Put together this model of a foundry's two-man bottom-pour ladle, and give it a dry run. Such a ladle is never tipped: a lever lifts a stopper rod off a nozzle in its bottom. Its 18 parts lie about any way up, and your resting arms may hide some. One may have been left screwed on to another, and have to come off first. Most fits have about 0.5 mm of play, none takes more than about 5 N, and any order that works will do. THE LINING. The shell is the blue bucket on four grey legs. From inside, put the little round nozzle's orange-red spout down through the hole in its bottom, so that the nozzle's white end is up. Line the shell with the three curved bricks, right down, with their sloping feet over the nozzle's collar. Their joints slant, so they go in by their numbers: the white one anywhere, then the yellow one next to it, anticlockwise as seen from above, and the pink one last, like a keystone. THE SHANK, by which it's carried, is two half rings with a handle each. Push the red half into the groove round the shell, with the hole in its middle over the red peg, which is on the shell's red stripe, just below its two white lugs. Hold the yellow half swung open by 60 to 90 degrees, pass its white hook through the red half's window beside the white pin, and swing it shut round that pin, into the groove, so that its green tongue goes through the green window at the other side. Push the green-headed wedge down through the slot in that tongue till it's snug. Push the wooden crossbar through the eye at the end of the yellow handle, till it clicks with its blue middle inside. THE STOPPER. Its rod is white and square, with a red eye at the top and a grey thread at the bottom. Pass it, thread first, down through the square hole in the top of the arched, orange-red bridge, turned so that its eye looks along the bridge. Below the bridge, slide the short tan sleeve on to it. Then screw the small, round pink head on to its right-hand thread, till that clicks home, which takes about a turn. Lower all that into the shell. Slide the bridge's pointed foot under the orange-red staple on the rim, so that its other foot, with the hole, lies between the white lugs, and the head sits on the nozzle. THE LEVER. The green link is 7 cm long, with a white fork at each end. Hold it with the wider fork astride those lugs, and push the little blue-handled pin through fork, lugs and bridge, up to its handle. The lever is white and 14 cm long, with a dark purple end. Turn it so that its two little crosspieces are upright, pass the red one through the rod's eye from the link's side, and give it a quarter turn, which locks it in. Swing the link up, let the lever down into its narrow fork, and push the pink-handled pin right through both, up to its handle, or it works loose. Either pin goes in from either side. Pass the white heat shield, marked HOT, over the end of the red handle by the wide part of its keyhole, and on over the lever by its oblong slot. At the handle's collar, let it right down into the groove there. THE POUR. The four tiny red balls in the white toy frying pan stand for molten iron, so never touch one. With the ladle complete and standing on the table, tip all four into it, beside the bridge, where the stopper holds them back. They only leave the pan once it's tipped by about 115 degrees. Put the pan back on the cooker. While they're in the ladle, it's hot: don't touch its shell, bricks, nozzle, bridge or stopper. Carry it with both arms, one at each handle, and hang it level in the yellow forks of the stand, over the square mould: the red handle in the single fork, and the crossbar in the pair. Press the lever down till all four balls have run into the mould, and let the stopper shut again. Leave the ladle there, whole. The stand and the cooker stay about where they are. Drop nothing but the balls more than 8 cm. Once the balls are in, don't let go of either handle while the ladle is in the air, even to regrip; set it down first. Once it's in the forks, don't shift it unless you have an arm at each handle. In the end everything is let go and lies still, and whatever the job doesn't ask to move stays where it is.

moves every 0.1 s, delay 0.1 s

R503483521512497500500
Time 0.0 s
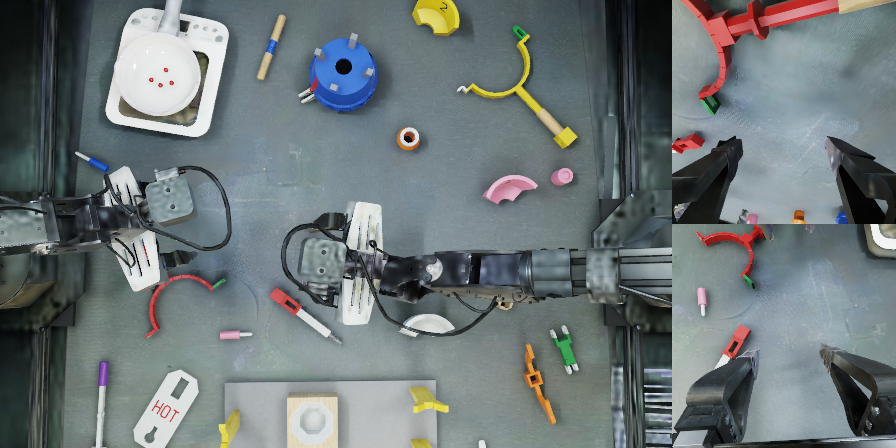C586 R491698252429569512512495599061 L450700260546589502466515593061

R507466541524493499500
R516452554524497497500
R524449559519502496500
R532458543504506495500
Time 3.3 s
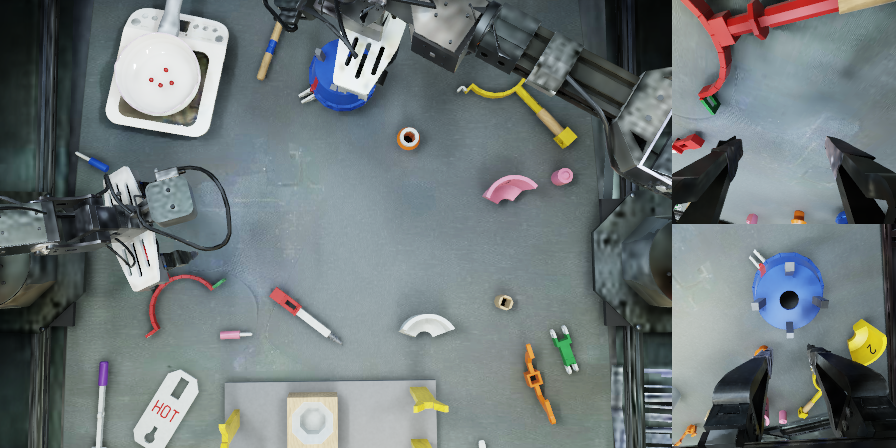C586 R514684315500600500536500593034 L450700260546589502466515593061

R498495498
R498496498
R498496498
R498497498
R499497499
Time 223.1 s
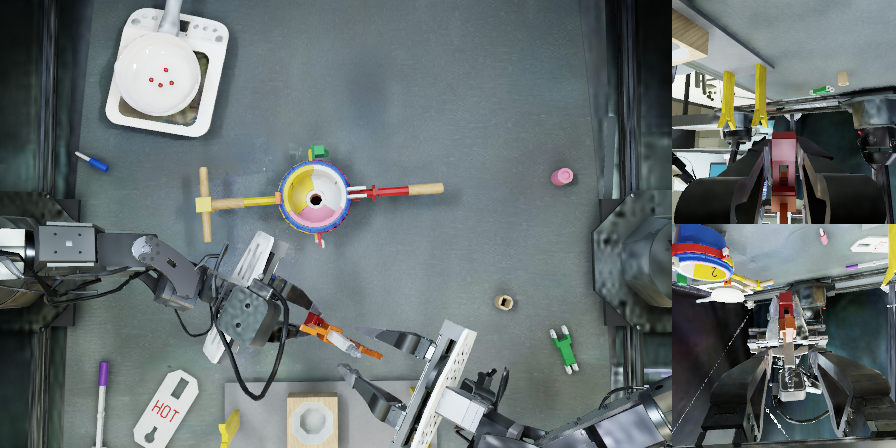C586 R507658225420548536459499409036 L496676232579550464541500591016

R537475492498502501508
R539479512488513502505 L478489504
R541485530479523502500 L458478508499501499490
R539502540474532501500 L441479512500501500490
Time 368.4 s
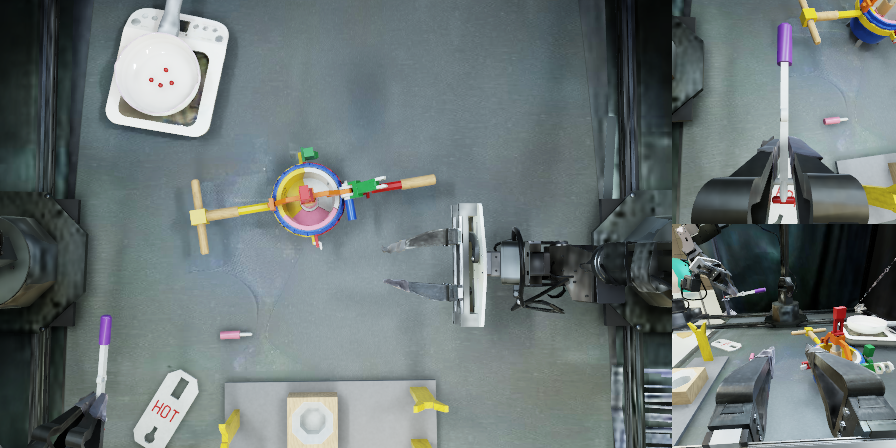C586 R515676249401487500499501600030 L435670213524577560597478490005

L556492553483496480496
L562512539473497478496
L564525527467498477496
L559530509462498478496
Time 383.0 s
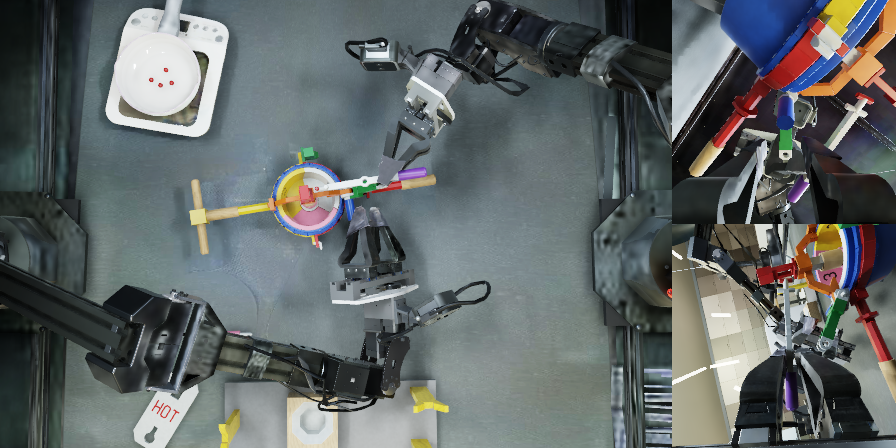C586 R515674273443516419522597504005 L512688269496491600439422490025

R495501496 L499500520
R497501497 L499501516
R499500498 L499501511
L499502505
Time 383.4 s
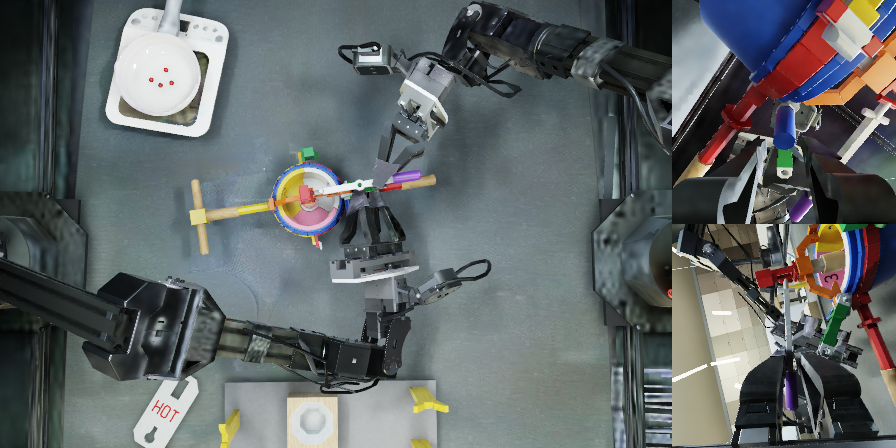C586 R514675272444515419522598504005 L512687275495491599439422490025

L500501502
L499502501
L499502500
L499502500
L499502500
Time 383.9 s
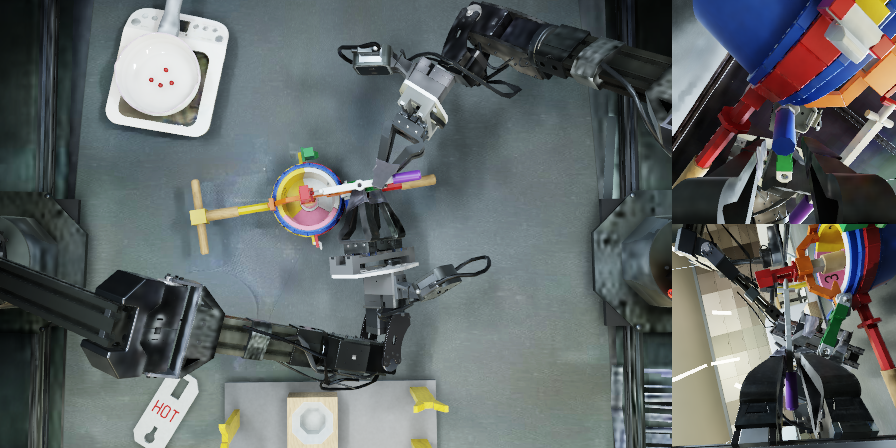C586 R514675272444515419521598504005 L512687276495491599439422490025

hold
hold
hold
hold
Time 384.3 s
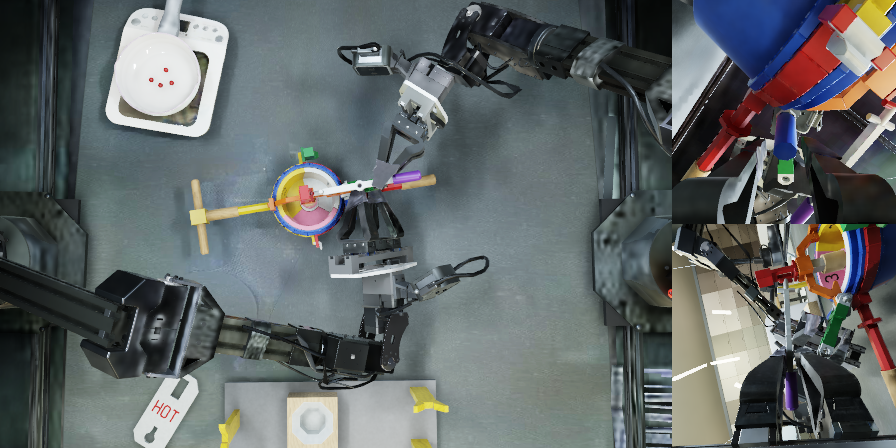C586 R514675272444515418521598504005 L512688276496491599439421490025

L500501500501501500474
L500500500501501500474
L500500500500500500486
L500501499500500500491
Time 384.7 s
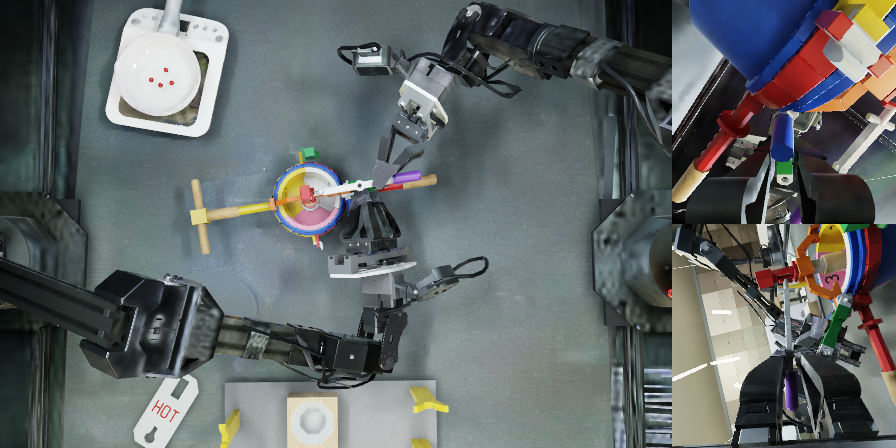C586 R514675272444515418521598504005 L512688276496490599439421490009

L500501499500500500491
L500501499500500500492
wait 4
R499501500
R497500500500499500496
R496501500
R496501499
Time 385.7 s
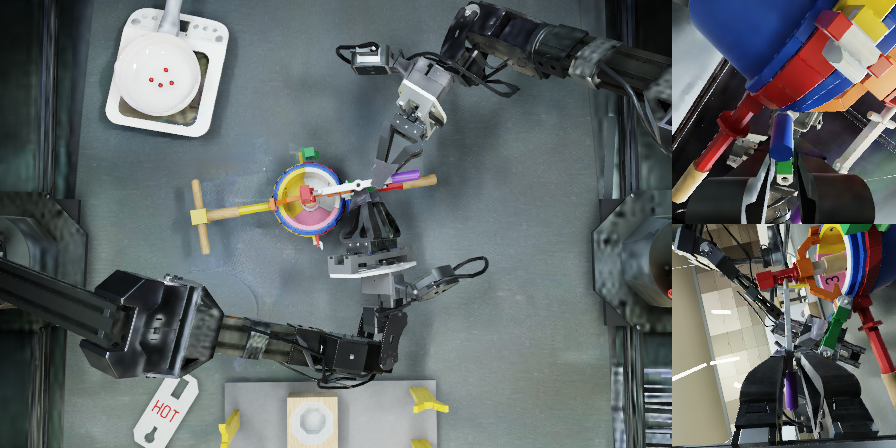C586 R513675272445515418520598504005 L512688276496490599439421490009

R497500499
R498499499
R497498499
R497498499
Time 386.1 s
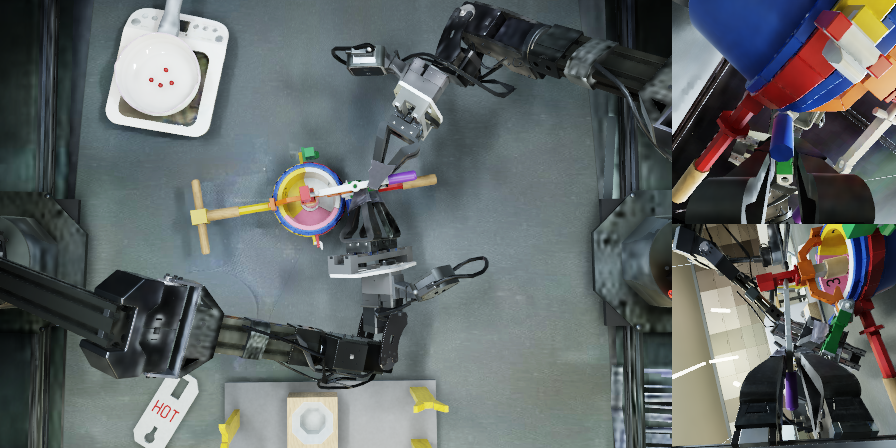C586 R512675272445515418521598504005 L512688276496490599439421490009

R496499500
R496500499
R497499499
R498499500
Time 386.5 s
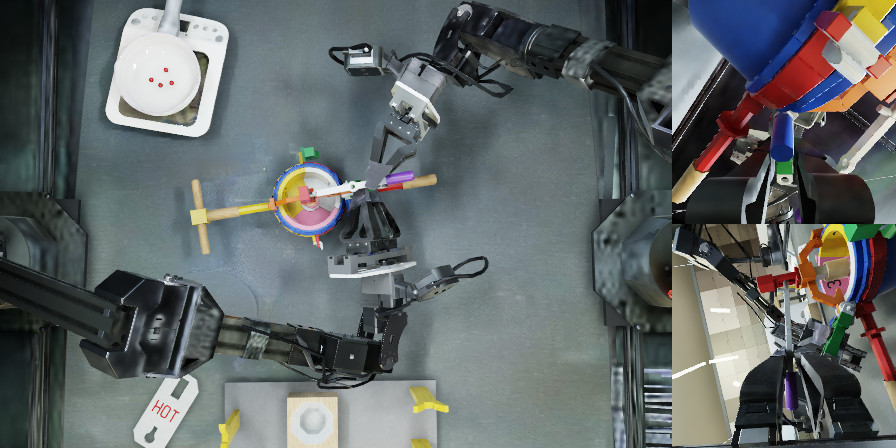C586 R511675272445515418521598504005 L512688276496490599439421489009

R498499500
R498499500
hold
hold
hold
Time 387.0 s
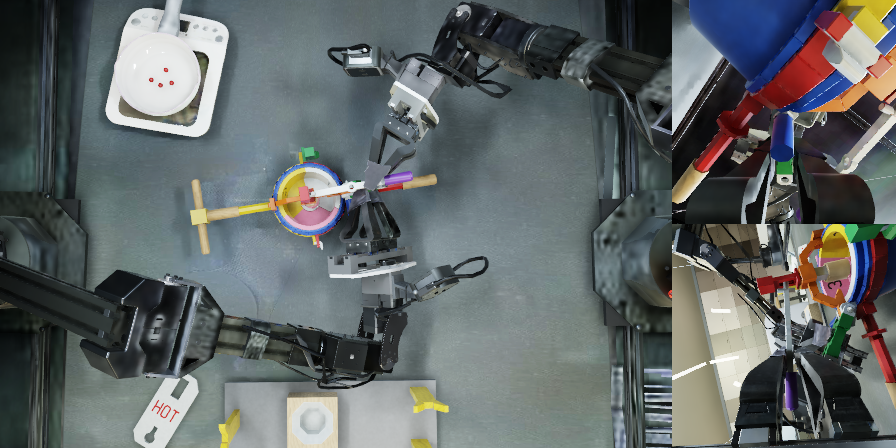C586 R511675272445515418521598504005 L512688276496490599439422489009

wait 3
R499502501500500502496
R499504501500500503496
R499505501500500505496
R499505500499500505496
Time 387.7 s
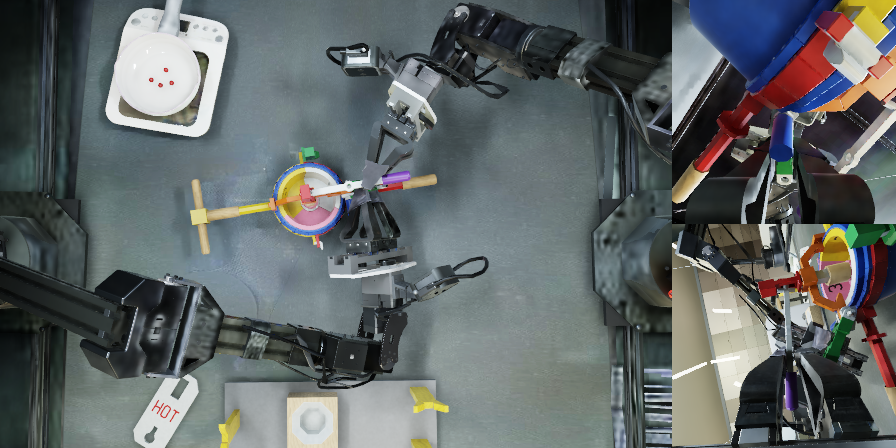C586 R510676272444513418518598503005 L512688276496490599439422489009

R500504500499500504496
hold
hold
hold
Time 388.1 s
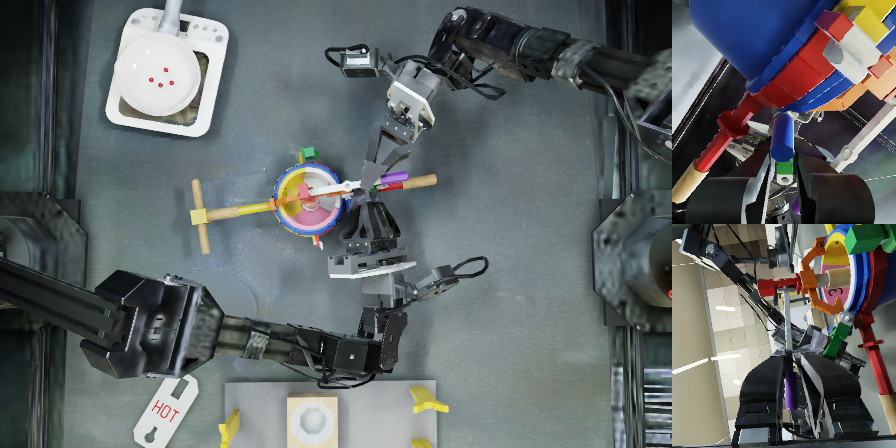C586 R510676272444511418515599502005 L512688276496490599439422489009

hold
R500501500506499501496
R500501500511498501496
R500501499515498502496
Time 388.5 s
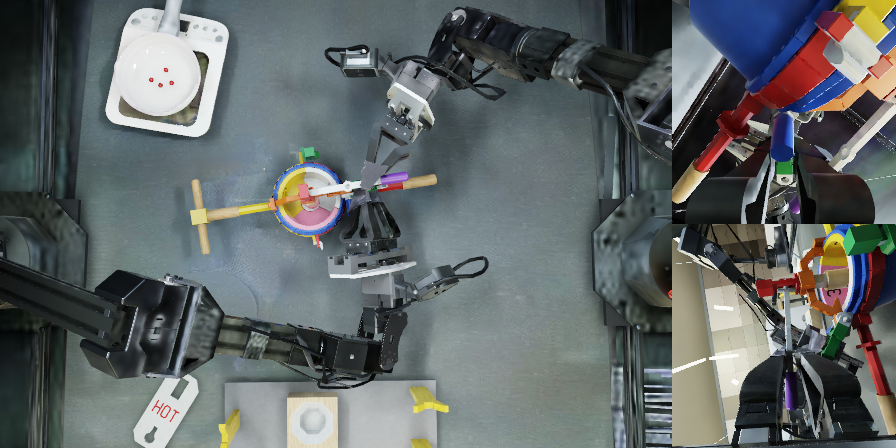C586 R510677272444512418514599505005 L512688276496490599439422489009

R500500499517498502496
R500499500517498502496
R501499500517497502496
R500499500518497502496
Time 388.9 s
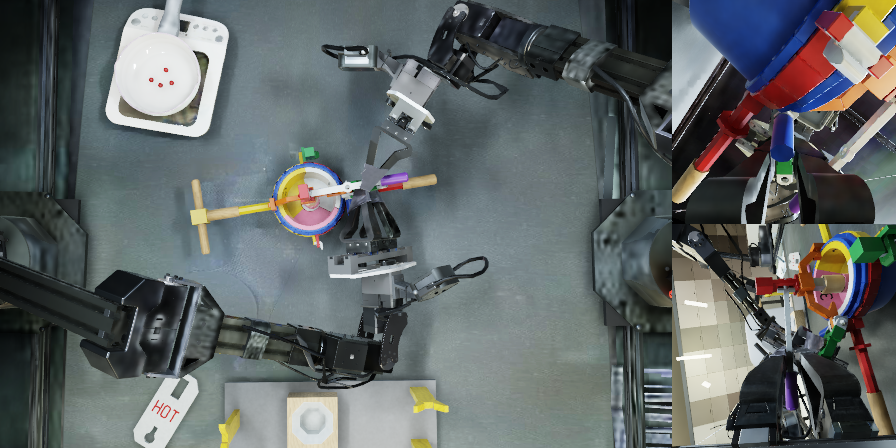C586 R510677272446525420511597523005 L512688276496490599439422489009

R500499500518497502496
R501500500521497503496
R501500501524496503496
R501499501526496503496
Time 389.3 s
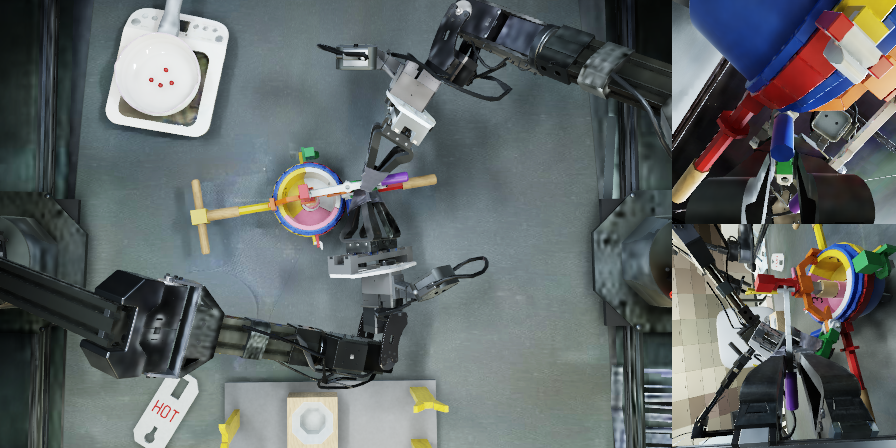C586 R510678272447542426506588547005 L512688276496490599439422489009

R501499501527496502496
R501499502527496502496
R501498501527496502496
R501497501527496502496
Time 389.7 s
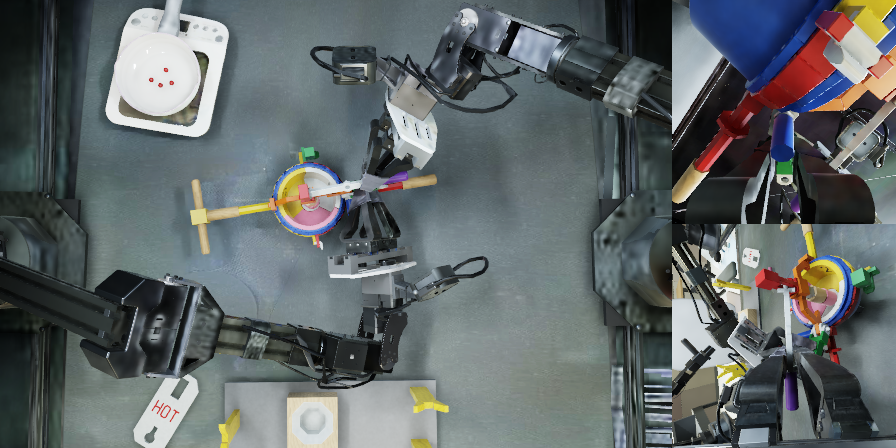C586 R510678273449560438501572569005 L512688276496490599439422489009

R501498501527495501496
R501498502527495500496
R501497502527495499496
R501495503527495498496
